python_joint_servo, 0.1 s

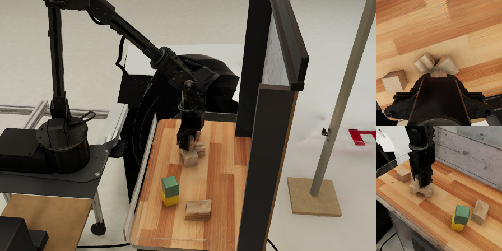R joints 15 8 38 0 44 33, 252 70 51, 0 0 -100, -31 -95 0, 27. Camera 301 -599 613, -6 79 -61, 100 7 1
arm.servo_j([0.261, 0.131, 0.661, 0.005, 0.767, 0.574])
arm.gripper.move(0.027)

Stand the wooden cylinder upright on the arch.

arm.servo_j([0.263, 0.139, 0.662, 0.005, 0.749, 0.575])
arm.gripper.move(0.014)
